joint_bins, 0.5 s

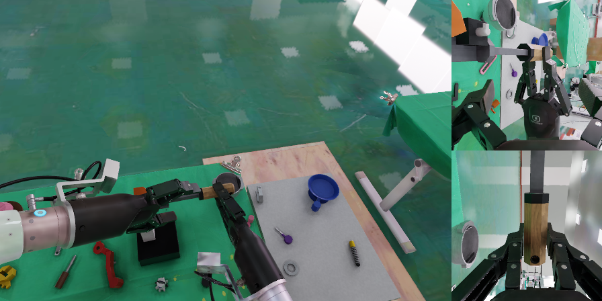R joints 31 -76 -35 41 -151 49 -5, 564 -145 205, 97 23 -1, 1 0 100, 26. L joints -78 61 66 -59 60 41 -97, 524 -69 244, 33 -80 -50, 7 -51 86, 96. Camera 220 -48 763, 63 -19 -75, -20 -98 7

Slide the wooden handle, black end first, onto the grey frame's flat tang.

126 111 131 131 128 123 110 61 128 128 128 128 128 128 128 255
